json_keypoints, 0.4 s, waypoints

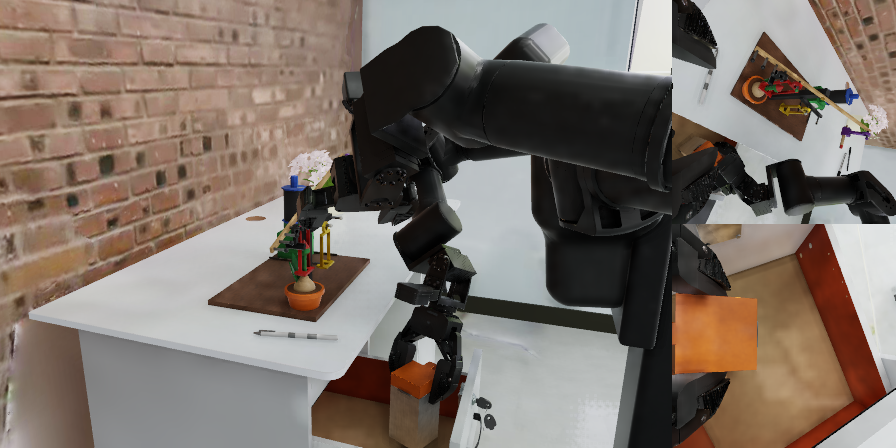R 232 67 -154, 18 37 -91, 91 -42 1, 66. L 305 238 210, 40 -68 -61, -86 -50 1, 82. Camera 55 958 423, 34 -90 -27, -94 -35 0
{"right": {"points": [210.8, 23.2, -44.6, 193.2, 85.7, -154.4, 271.1, 49.2, -153.9]}, "left": {"points": [257.7, 320.3, 283.2, 261.0, 212.3, 210.1, 349.4, 264.0, 209.6]}}

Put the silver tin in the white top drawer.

{"right": {"points": [209.8, 23.0, -51.1, 185.7, 88.1, -161.0, 275.9, 45.9, -160.7]}, "left": {"points": [257.6, 321.0, 283.9, 261.1, 213.2, 210.5, 349.2, 264.9, 210.0]}}
